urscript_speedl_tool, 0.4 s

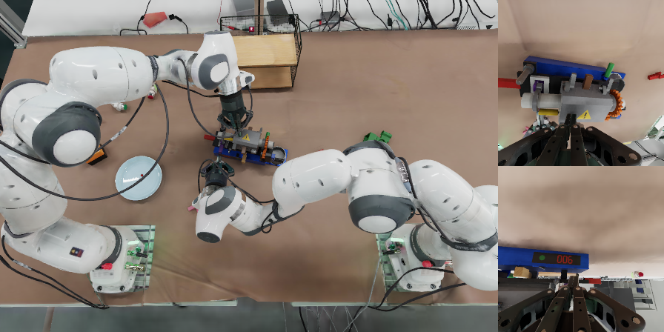R -136 983 372, -2 49 87, -100 1 -3, 0. L -53 896 442, 13 88 -47, 99 -14 1, 0. Camera 1055, -2 94 33, 100 2 0

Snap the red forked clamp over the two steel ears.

speedl(in_tool([-0.011, -0.005, 0.019, 0.00, 0.00, 0.00]), a=5) # right
rq_move(254) # right
speedl(in_tool([0.004, -0.002, 0.011, 0.00, 0.00, 0.00]), a=5) # left
rq_move(254) # left
